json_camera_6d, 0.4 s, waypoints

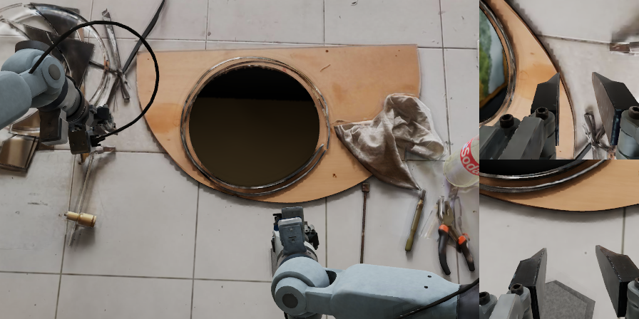R 115 140 1223, 6 -24 97, 98 -15 -9, 39. L -277 -57 1209, 22 26 94, -97 11 20, 24. Camera 1331, 0 -28 -96
{"right": {"position": [0.115, 0.140, 1.223], "rotation": [-0.166, -0.960, -0.226, 0.985, -0.148, -0.093], "gripper": 0.039}, "left": {"position": [-0.277, -0.057, 1.209], "rotation": [0.056, 0.959, -0.277, -0.973, 0.115, 0.199], "gripper": 0.024}}

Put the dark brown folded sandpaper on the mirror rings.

{"right": {"position": [0.085, 0.235, 1.227], "rotation": [-0.155, -0.964, -0.217, 0.987, -0.140, -0.082], "gripper": 0.040}, "left": {"position": [-0.277, -0.057, 1.207], "rotation": [0.064, 0.960, -0.273, -0.974, 0.120, 0.191], "gripper": 0.025}}
